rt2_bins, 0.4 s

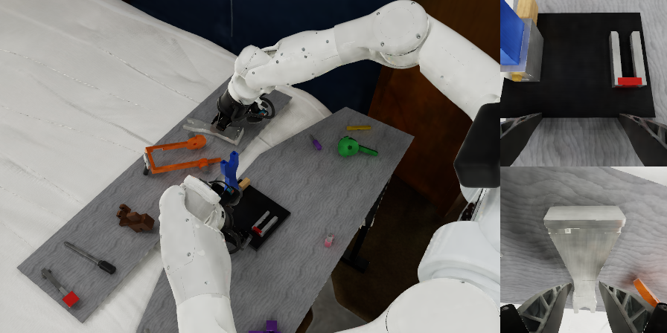R 653 -171 208, 46 13 -88, -25 97 1, 37. L 438 56 160, -5 -42 -91, -99 10 0, 80. Camera 108 450 1038, 36 -52 -78, -82 -57 0

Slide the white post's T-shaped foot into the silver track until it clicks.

0 132 129 120 128 128 128 143 128 128 128 128 128 128 0
